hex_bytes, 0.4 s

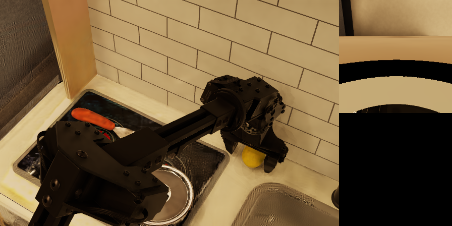R 124 571 404, 10 98 18, 86 0 -51, 52. Camera 591, 0 76 65, 100 0 0

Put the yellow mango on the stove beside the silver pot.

8018077FE8228107FEC4E
